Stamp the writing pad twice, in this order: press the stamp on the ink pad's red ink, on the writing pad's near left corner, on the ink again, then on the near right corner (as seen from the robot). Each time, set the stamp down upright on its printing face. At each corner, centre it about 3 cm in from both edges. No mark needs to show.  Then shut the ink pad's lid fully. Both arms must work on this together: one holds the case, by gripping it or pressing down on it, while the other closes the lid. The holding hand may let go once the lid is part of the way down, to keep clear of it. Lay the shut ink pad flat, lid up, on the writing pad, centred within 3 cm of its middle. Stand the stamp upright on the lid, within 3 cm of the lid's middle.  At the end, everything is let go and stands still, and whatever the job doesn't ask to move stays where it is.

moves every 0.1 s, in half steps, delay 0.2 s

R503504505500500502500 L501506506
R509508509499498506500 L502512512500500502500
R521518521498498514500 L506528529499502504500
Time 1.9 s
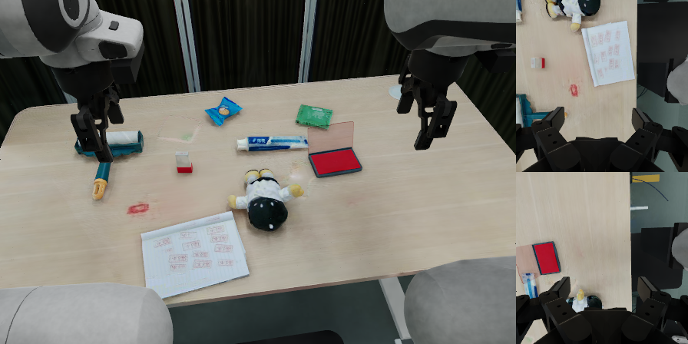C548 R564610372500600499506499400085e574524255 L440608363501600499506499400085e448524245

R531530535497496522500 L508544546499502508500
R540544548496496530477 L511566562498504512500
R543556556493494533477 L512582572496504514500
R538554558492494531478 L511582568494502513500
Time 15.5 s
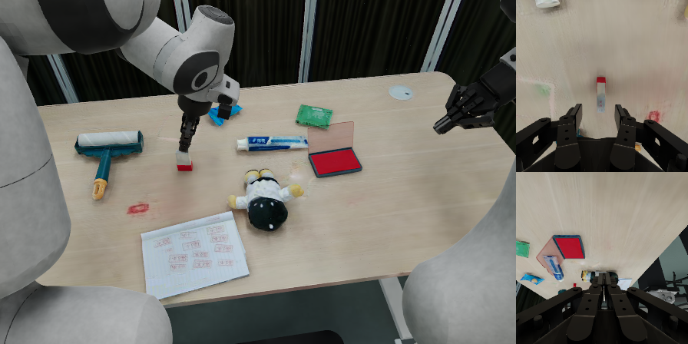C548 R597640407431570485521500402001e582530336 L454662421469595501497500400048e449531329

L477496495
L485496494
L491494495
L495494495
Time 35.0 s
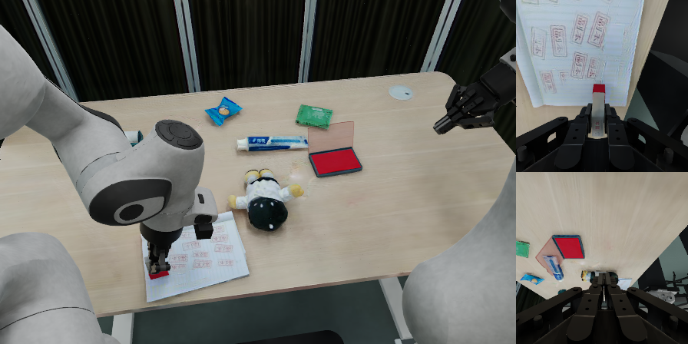C548 R597640407431570485521499402001e582530336 L447672343471595491529499404014e428518290

L514520470
L516516470
L516514470
L514514470
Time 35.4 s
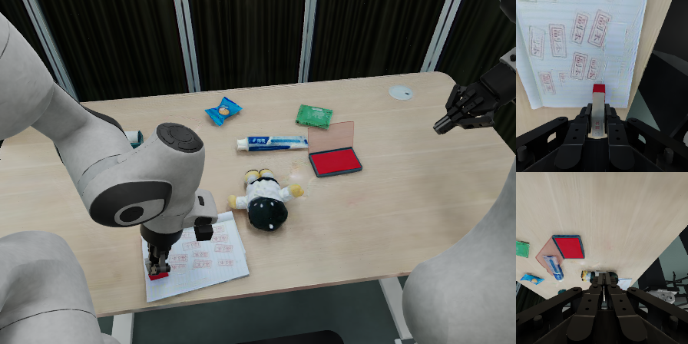C548 R597640407431570485521499402001e582530336 L447673343471595491529499404014e430518293

L515514468
L515514466
L513512467
L507508479
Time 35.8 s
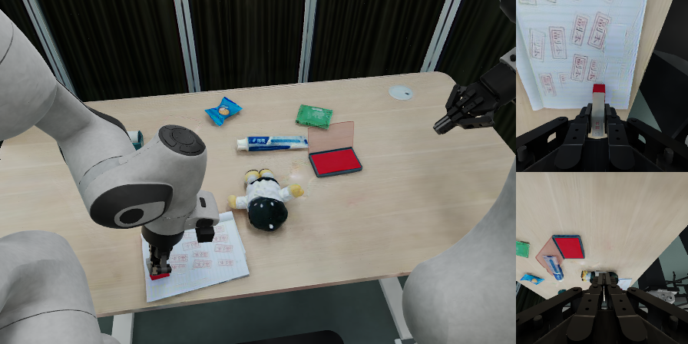C548 R597640407431570485521499402001e582530336 L447674342470595492528501404014e430518293

L507508479
L507506479
L507502481
L506498483
L504486484
L504474486496498497490
L502470486496488497490
L504464488497478495490
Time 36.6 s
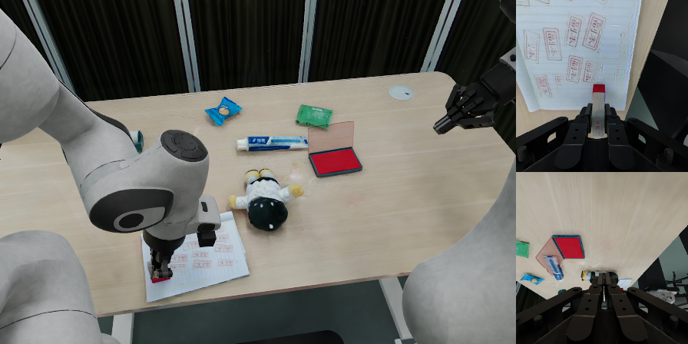C548 R597640407431570485521499402001e582530336 L448674341470595493527501404014e430518293

L508468489499464494490
L510472487499454492490
L510478487499448492490
L510480489499446494490
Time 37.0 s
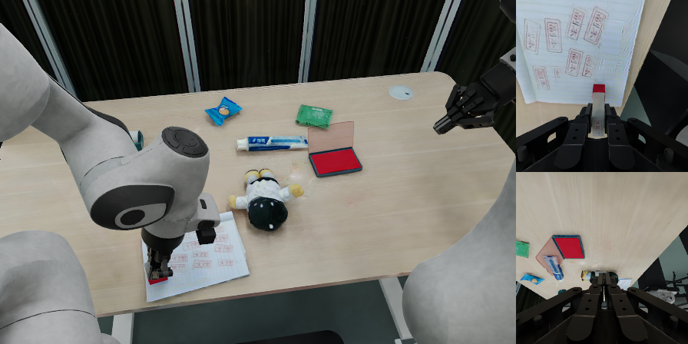C548 R597640407431570485521499402001e582530336 L447673340469595490536501407014e427518291

L507482491499446494490
L505484493497448495490
L503490494497456495490
L501496496497466495490
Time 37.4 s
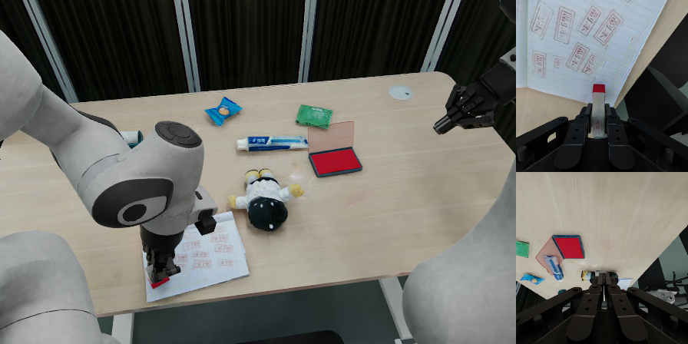C548 R597640407431570485521499402001e582530336 L448672338474595484558502419014e426519291

L500502498497478495490
L500506502497486495490
L502510502496492497490e514500518
L502510502496494497490
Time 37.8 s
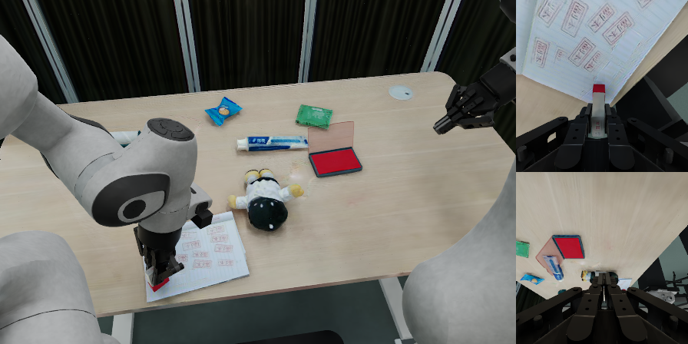C548 R597640407431570485521499402001e582530336 L448673337477595480570501428014e426519291

L504510503
L503508506
L503508508
L503510508
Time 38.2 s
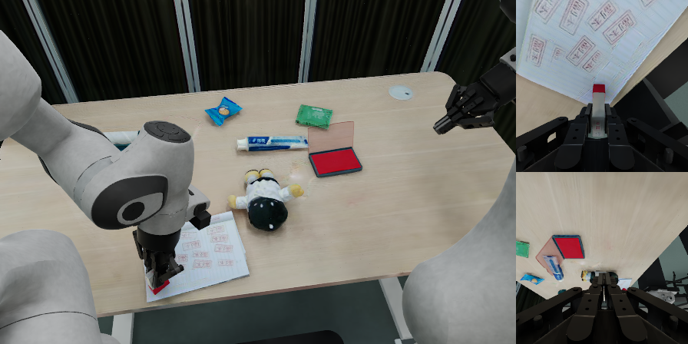C548 R597640407431570485521499402001e582530336 L448674336479595478571500430014e427519293

L503508508
L503508508
L503508508
L503508508
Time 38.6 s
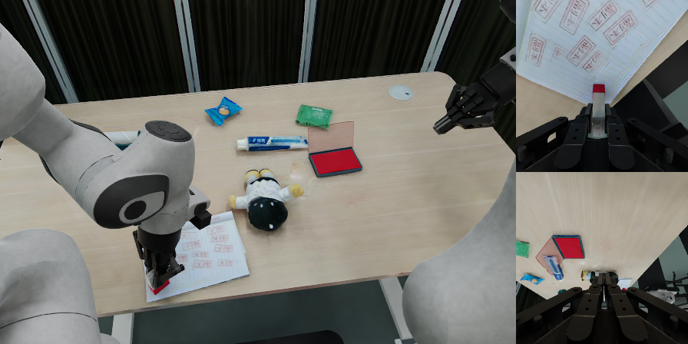C548 R597640407431570485521499402001e582530336 L448675336478595477572500431014e427519294

L503508508
L503508508
L503508508
L503508508
L503498508
L503488508
L503460508
L501434508
L507396511
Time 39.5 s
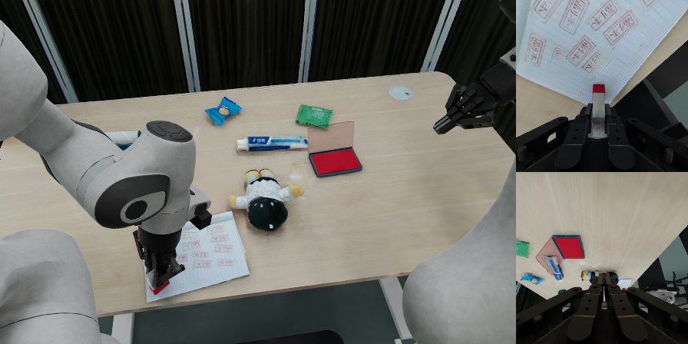C548 R597640407431570485521499402001e582530336 L448675336478595477572500430014e427519293

L516368516503500492490
L536360529506502487490
L551366537506502485490
L569396544502504486490
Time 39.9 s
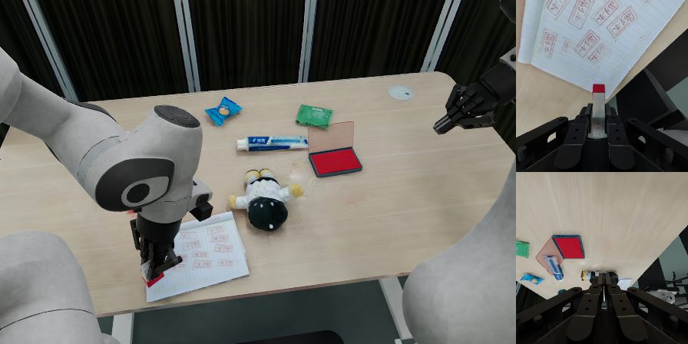C548 R597640407431570485521499402001e582530336 L447665338473593477570503429014e419521286

L574424549497508490490
L572448546495510493490
L574464551492514499490
L571476556492514501490
